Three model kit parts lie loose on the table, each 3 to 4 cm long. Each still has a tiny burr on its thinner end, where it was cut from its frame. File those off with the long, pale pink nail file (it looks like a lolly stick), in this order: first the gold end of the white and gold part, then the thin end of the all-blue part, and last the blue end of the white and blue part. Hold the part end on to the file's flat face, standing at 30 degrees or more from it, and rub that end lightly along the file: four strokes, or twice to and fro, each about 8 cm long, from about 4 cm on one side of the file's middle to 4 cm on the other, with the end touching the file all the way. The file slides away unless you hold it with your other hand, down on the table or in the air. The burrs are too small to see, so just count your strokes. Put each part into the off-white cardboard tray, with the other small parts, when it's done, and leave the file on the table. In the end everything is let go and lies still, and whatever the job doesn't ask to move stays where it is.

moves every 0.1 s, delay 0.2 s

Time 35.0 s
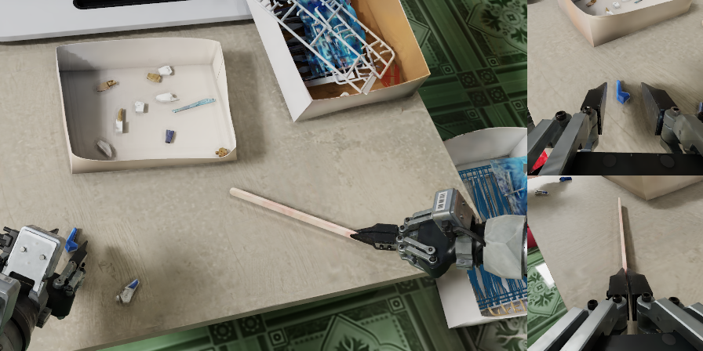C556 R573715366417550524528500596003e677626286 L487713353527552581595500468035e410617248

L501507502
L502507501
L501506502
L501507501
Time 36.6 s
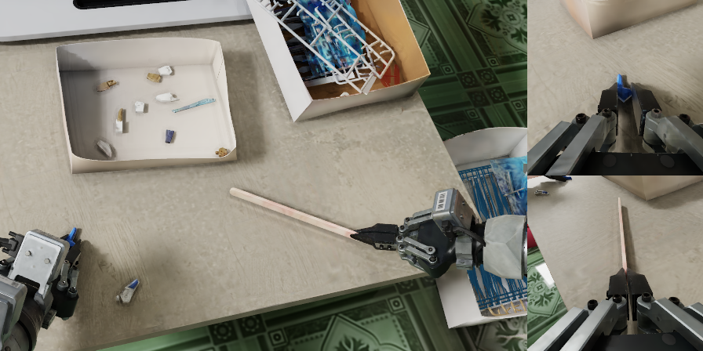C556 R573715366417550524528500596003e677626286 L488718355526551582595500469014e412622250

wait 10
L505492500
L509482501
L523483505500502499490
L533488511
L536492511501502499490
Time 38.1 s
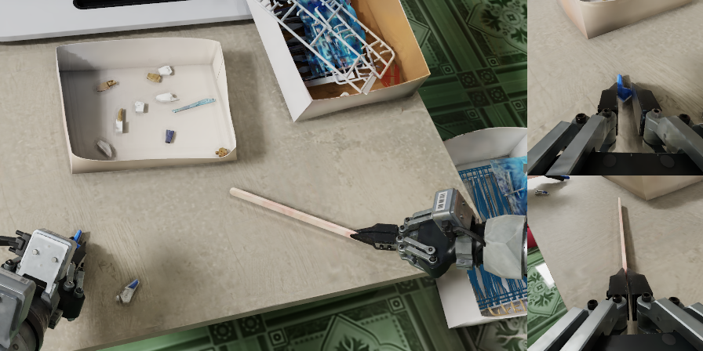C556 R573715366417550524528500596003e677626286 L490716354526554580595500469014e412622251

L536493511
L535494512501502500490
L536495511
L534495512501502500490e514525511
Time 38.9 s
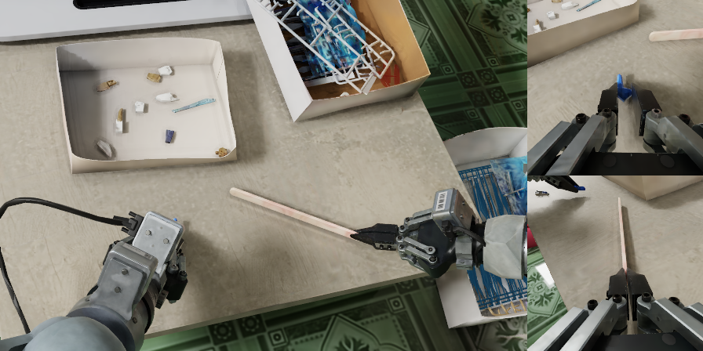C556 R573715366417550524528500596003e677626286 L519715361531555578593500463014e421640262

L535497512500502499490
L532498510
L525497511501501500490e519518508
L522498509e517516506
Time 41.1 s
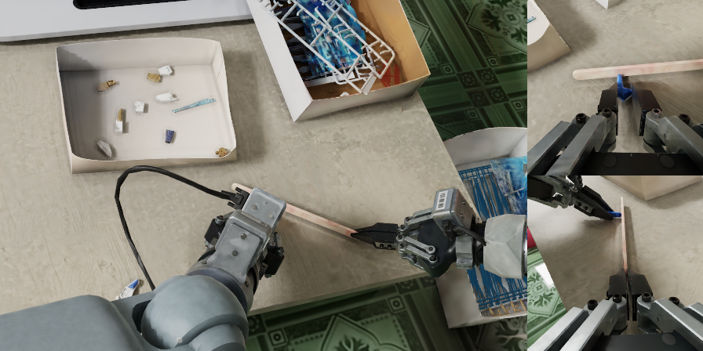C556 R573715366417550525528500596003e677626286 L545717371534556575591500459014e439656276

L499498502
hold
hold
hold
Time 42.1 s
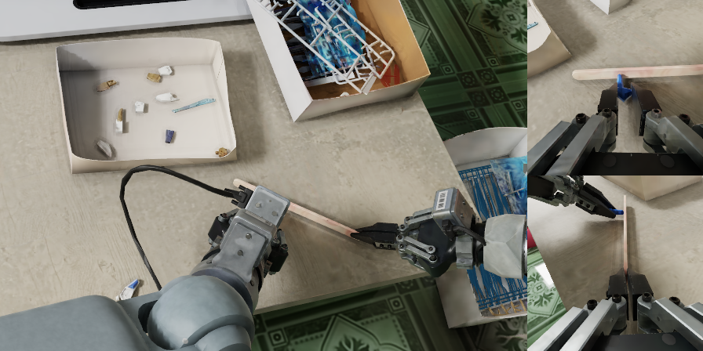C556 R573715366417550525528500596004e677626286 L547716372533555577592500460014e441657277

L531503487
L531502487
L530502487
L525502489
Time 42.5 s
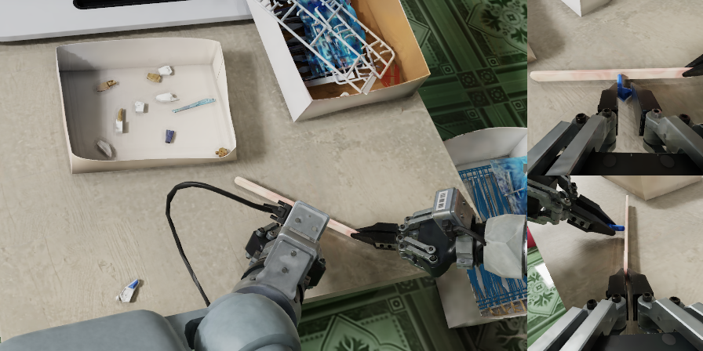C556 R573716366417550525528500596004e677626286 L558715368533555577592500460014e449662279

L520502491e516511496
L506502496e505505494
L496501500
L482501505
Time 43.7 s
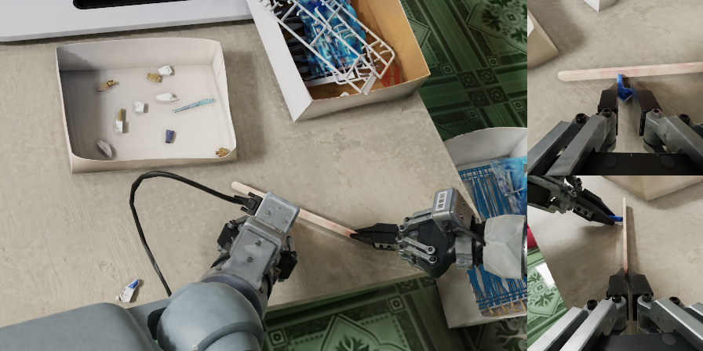C556 R573715366417550524528500596004e677626286 L548716371534555576591500459014e442659275

L508501496
L522501491
L529502488
L532502486
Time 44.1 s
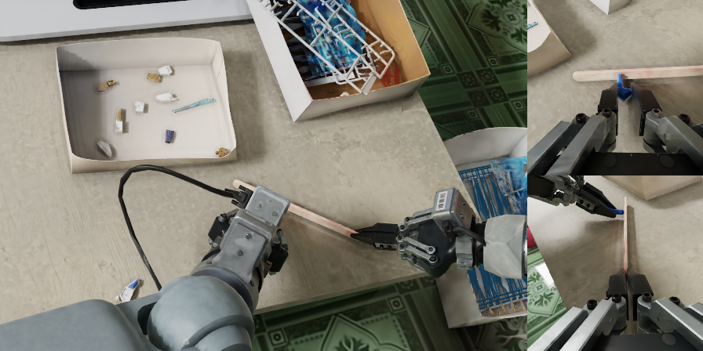C556 R573715366417550525528500596004e677626286 L547716372533555577592500460014e442659274

L531503487
L531503487
L532502486
L526502488e520513496
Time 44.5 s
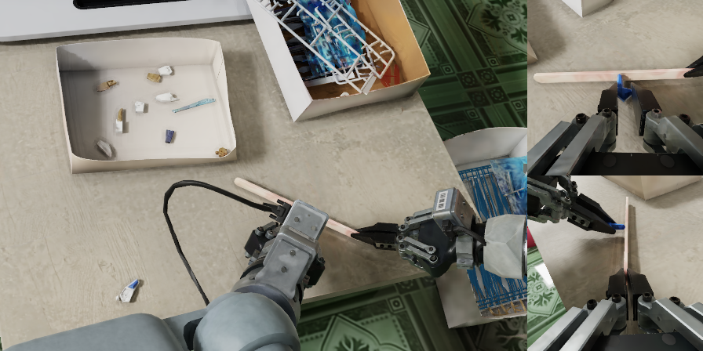C556 R574716366417550525528500596004e677626286 L558715368533555577592500460014e450664276

L520502491e516511495
L505502497
L494501501
L482501505
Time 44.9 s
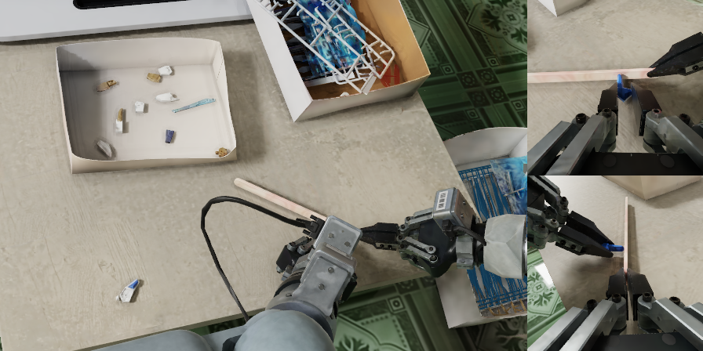C556 R574716366417550525528500596004e677626286 L566716365534555576591500460014e456668275

L473501509
L470500511
L474499509
L484499505
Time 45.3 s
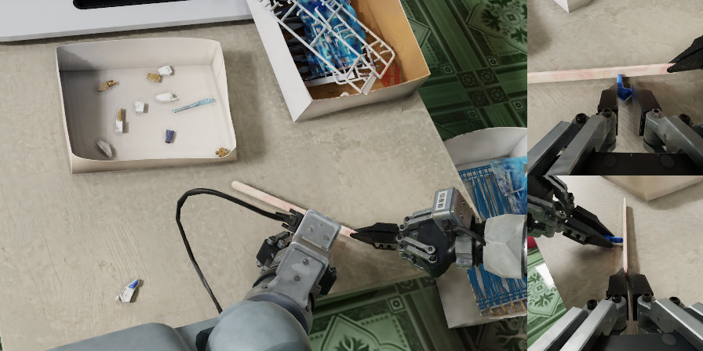C556 R573715366417550525528500596004e677626286 L559717367534556576591500459014e451665274

L488499504
L488500504
L486500505
L489500503e495498494
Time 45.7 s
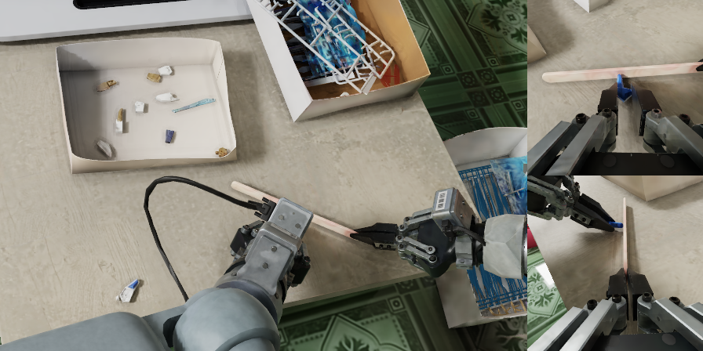C556 R573715366417550524528500596004e677626286 L552716369534556576591500459014e445662273

L493500502e497500494
L493501501
L493501501
L492501501
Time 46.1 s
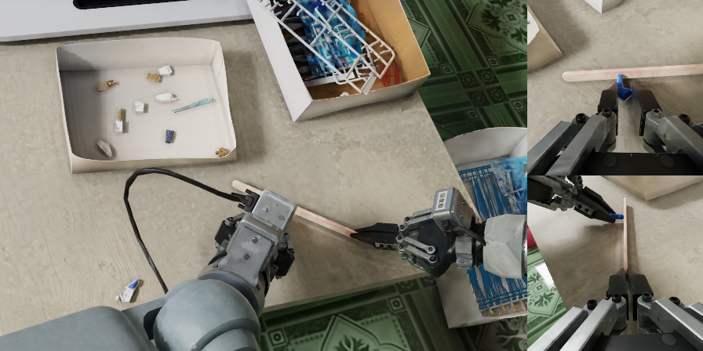C556 R573715366417550525528500596004e677626286 L548716371534555576591499459014e443661272

L494501501
L496500500
hold
hold
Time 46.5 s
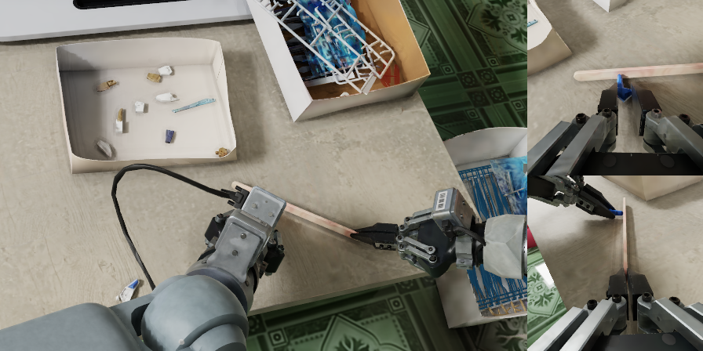C556 R573715366417550525528500596004e677626286 L545716372534555576591500459014e441660271

L501501498
L501501498
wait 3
L499494493498499500490
L497488487497498501490
L488478495494494501490
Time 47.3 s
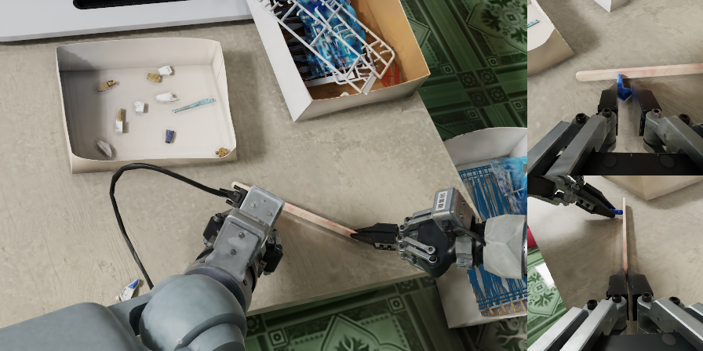C556 R573715366417550524528500596003e677626286 L545716371534556576592500460014e441659271

L480473505491490501490
L474474516493490501490
L473483517494492501490
L471491516494492501490
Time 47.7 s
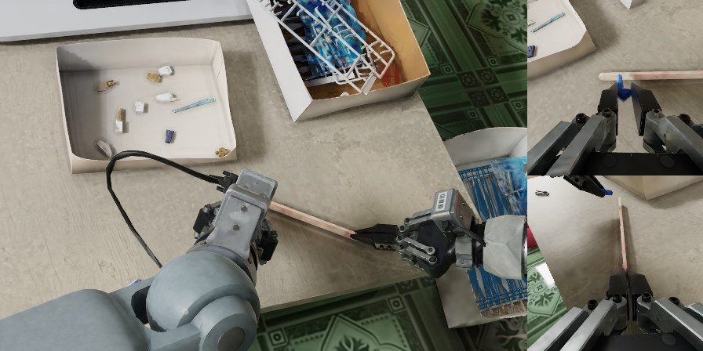C556 R573716366417550524528500596003e677626286 L538709370524565572595498470014e440659271

L472492519494492501490e493486520
L471493522493492502490e493482527
L470492524494492503490
L472494525494492502490
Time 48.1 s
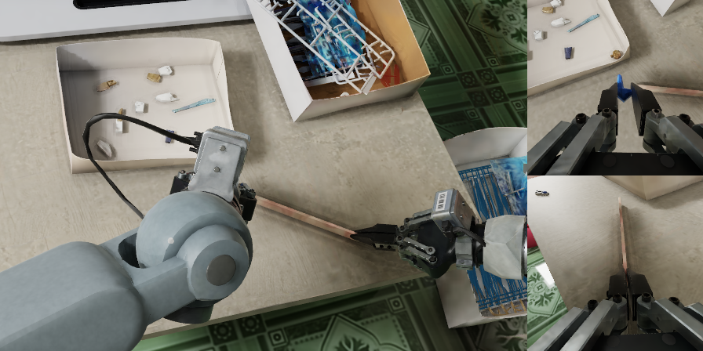C556 R573716366417550524528500596003e677626286 L527705376516572567598495481014e440656275

L474495526493491501490e500485526
L475495526494491502490e498480529
L473497527494492503490
L474503526492491502490
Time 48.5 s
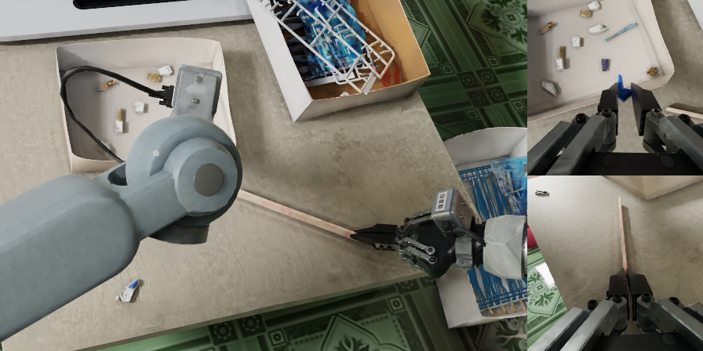C556 R573716366417550524528500596003e677626286 L516703385507579561600496494014e439651285

L476503524493492502490
L486511515496495501490e499483518
L494518506498496501490e495483514
L494520501498498502490
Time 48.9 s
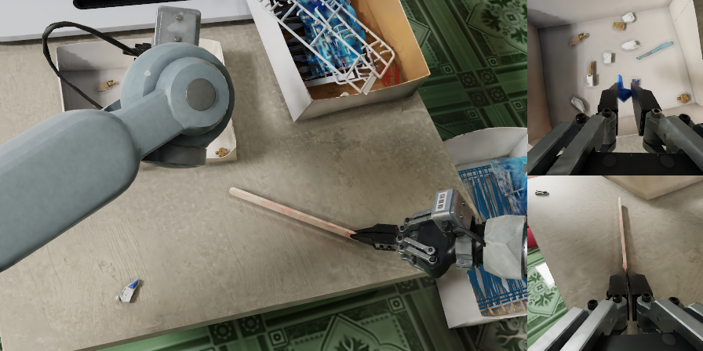C556 R573716366417550524528500596003e677626286 L508704394499584554600498505014e441647293

L497517500498499501490
L498513501498498501490
L500512500e499490509
L501511500e497487509
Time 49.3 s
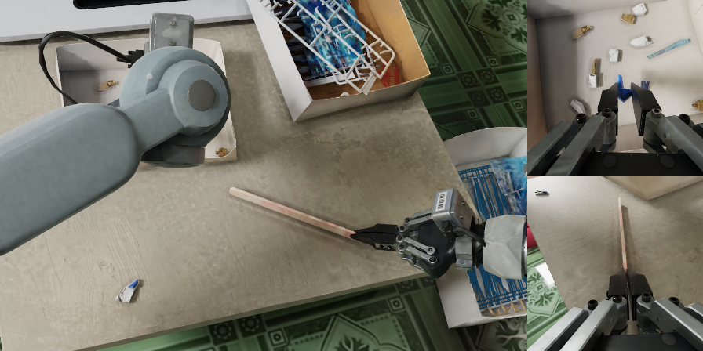C556 R573716366417550524528500596003e677626286 L506710395496586552600499508014e440643296

L496508501
L497508501499499501490
L497509500
L500507500e499494505
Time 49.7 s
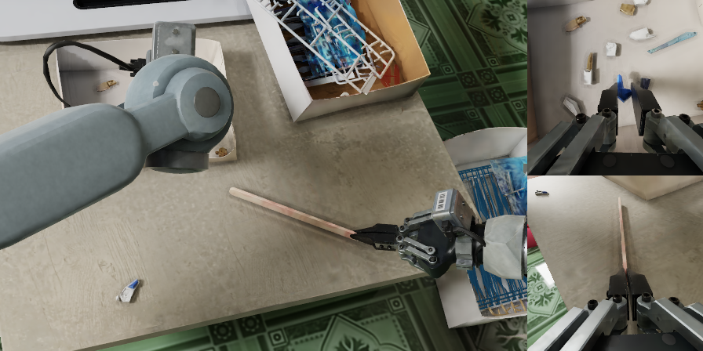C556 R573716366417550524528500596003e677626286 L506713394496586551600500509014e440641299

L500505499499500500514e498493505
L498501501500500500513
L497501501500499500510
L498501500
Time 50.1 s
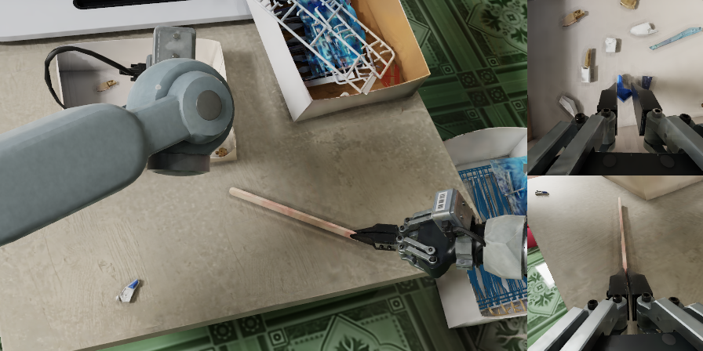C556 R573716366417550524528500596003e677626286 L507715394496587550600499510018e441640300

hold
hold
hold
hold
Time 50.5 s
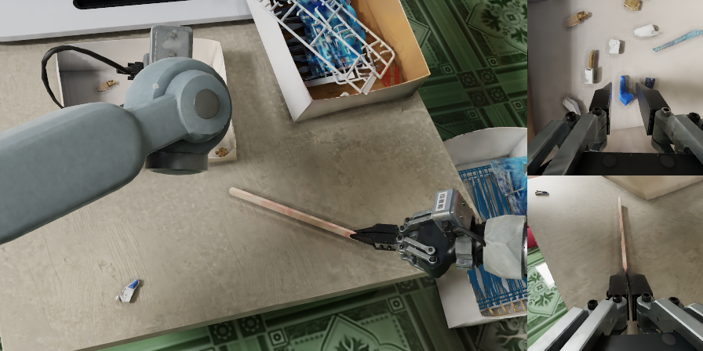C556 R573716366417550524528500596003e677626286 L506715394495587550599500510024e440639300

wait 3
L500489500502502500500
L500478500503504500500
L500467493507508499510
L500460486509510498510
L500475472509511498508
L503490465509511498500
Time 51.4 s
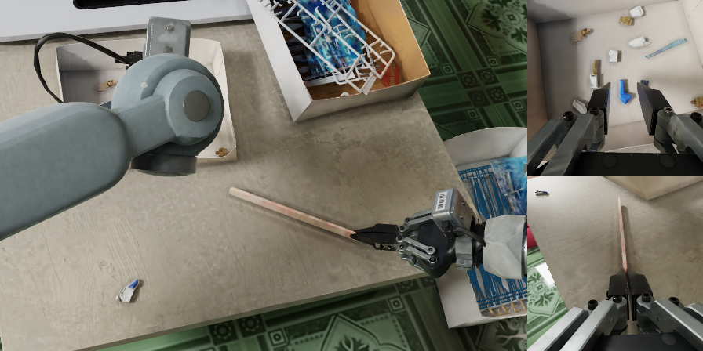C556 R573716366417550524528500596003e677626286 L505706393499583555600498503030e435636296

L502502464506508498500
L502504465505508498500
L501504464506508498500
L499507462506508499500
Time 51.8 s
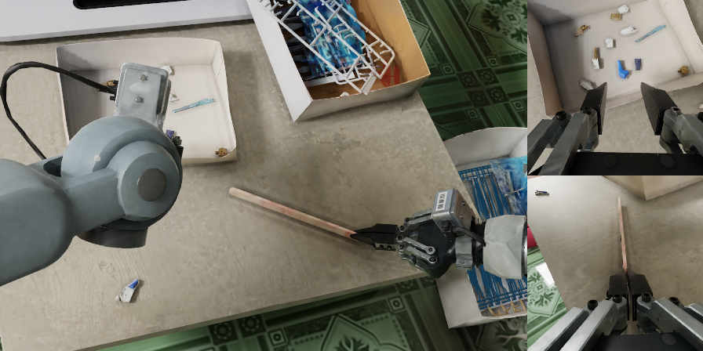C556 R573716366417550524528500596003e677626286 L505702382509576565599497490035e424632282

L501507461506508499500
L500507461506508498500
L500507463505508498500
L499508463505507499500
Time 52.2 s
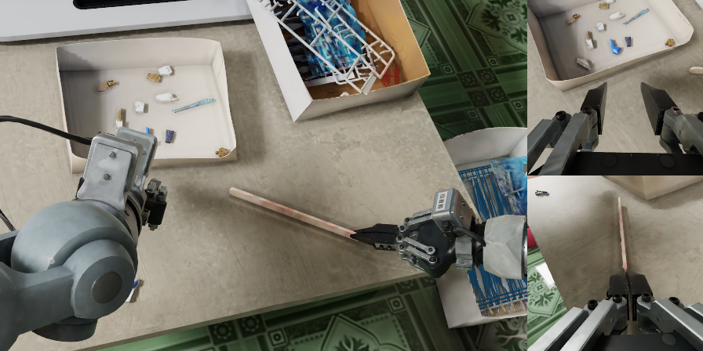C556 R573716366417550524528500596003e677626286 L504704368518568571598497478035e417628269

L500507462506508499500
L500508463504507498500
L498508467504506499500
L499505471505506499500
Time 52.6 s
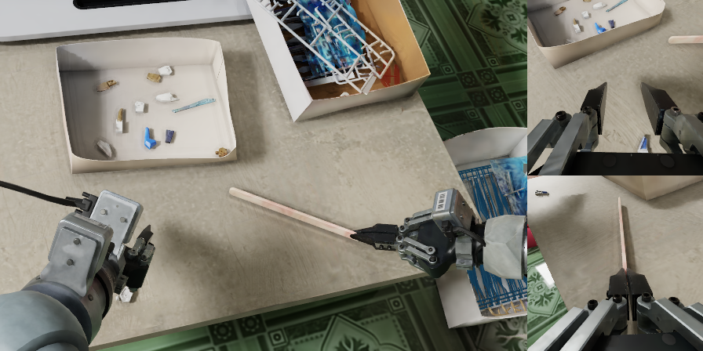C556 R573716366417550524528500596003e677626286 L504706355527561574595498467035e412621258

L499506473503505499500
L498505479502504499500
L498503485502503499500
L497504488502502500500
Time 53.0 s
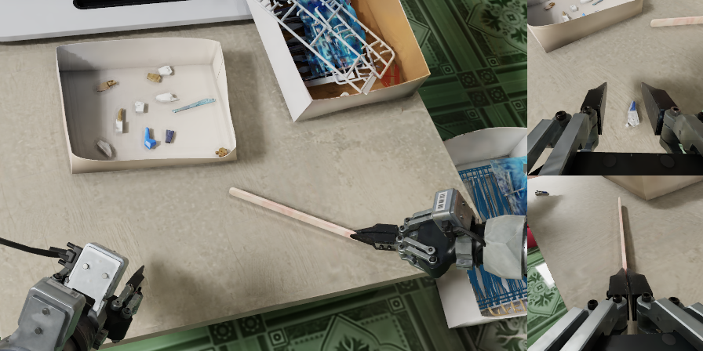C556 R573716366417550524528500596003e677626286 L504708344534556576592498460035e410617252

L498503490501502500500
L498503490501502500500
L498501492
L499503491501502500500
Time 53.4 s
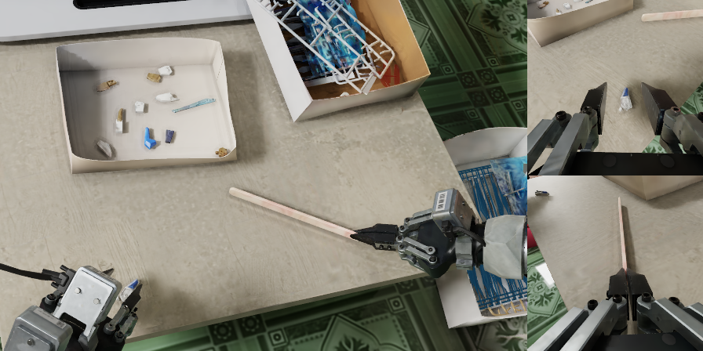C556 R573715366417550524528500596003e677626286 L504708340537553576590499457035e410615249

L499501492
L497502493501501500500
L498501496
L498501498
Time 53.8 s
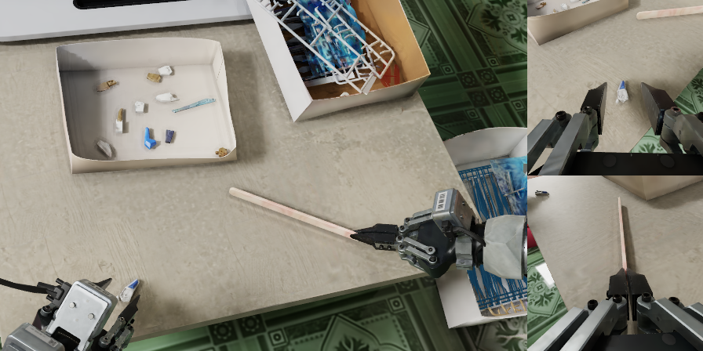C556 R573715366417550524528500596003e677626286 L504709337539552576589499455035e410614248

hold
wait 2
L501505502500503500500
L503510505500507500500
L501512508501507501500
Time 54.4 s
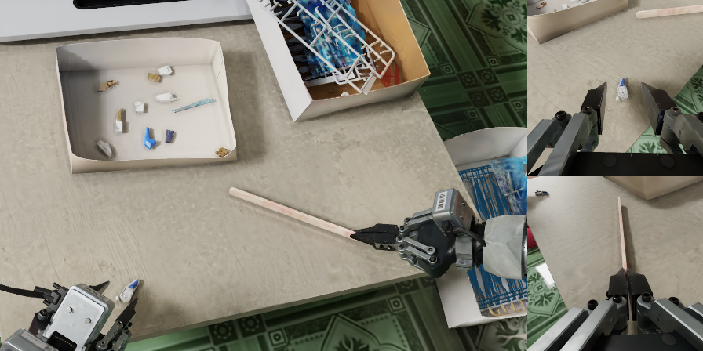C556 R573715366417550524528500596003e677626286 L503709336540552576589499453035e410614248

L500511509501505501500
L501509507500504500500
L500505505
L499504504501501500500
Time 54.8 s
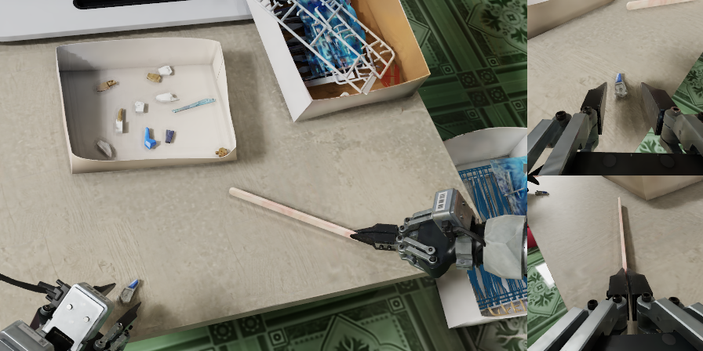C556 R573715366417550524528500596003e677626286 L505714337547552572584499446035e410615249

L502505503
L501507502
L501507501
L500506500
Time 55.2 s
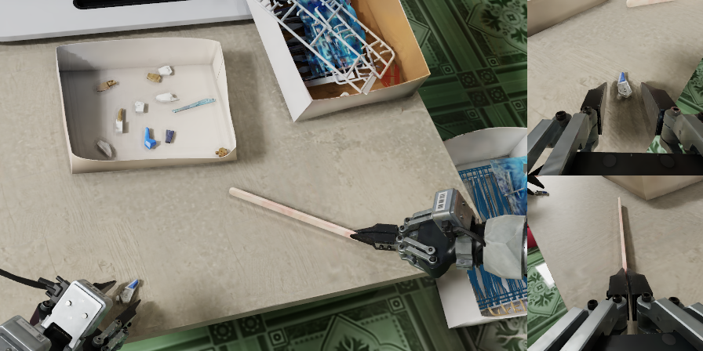C556 R573715366417550524528500596003e677626286 L505716339548551571583500444035e410617251

L500504500
L500502500499501501465
L500502500499501501465
L500502499500500500476
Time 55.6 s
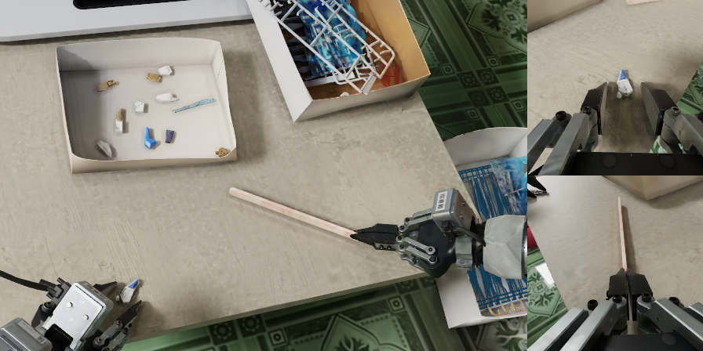C556 R573715366417550524528500596003e677626286 L505717339548551571583500444030e411618251

L500502499500500500488
L500502499499500500488
L500502499499500500488
hold
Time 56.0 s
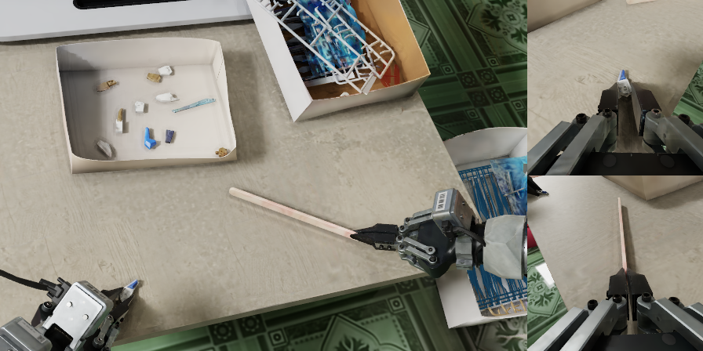C556 R573715366417550524528500596003e677626286 L505718339548551571583500444013e411618251

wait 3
L504492502
L508482505499498501490
L520483514500497500490
L531487522501497499490
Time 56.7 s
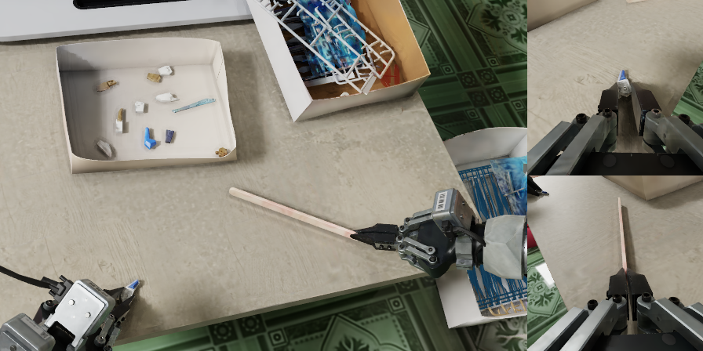C556 R573715366417550524528500596003e677626286 L505717339547553570583500444013e411619252

L532492522501497499490
L530493522501497499490
L531495523500496499490
L530496524501496499490
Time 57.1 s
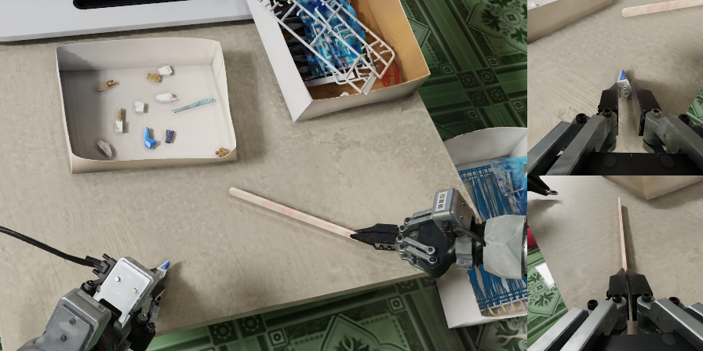C556 R573715366417550524528500596003e677626286 L515715346543554572586500448013e414626258

L529497524501497499490e519531516
L528499524500496500490e522531516
L528498524500495500490
L528497522500496499490
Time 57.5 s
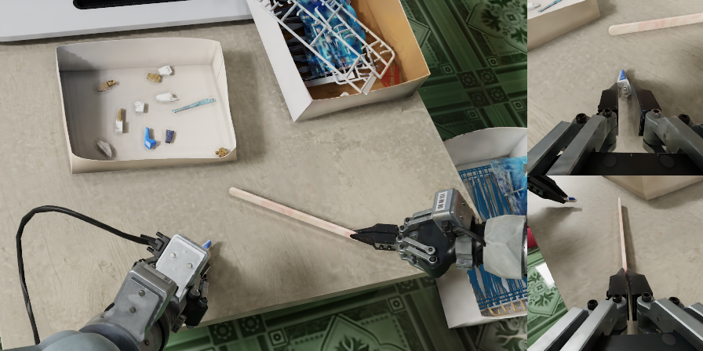C556 R573715366417550524528500596003e677626286 L527715355539555574588500453013e421637266

L523498520500497499490
L518497518501497500490
L511497514
L509497512
